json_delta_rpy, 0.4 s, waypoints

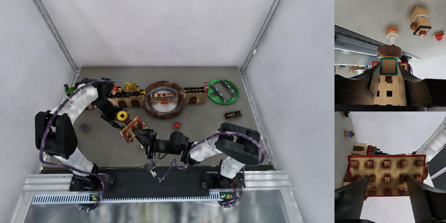R 150 89 200, 11 99 4, -18 -2 98, 78. L 223 157 148, -19 -39 -90, 76 -64 11, 32. Camera -184 -23 902, 54 -2 -84, -2 -100 2

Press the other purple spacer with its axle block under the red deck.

{"right": {"position": {"x": -0.4, "y": 1.2, "z": -5.0}, "rotation": {"roll": -1.2, "pitch": 0.5, "yaw": -0.3}, "grip": 0.44}, "left": {"position": {"x": 5.7, "y": 5.6, "z": -3.1}, "rotation": {"roll": 0.4, "pitch": -1.8, "yaw": 0.3}, "grip": 0.00}}
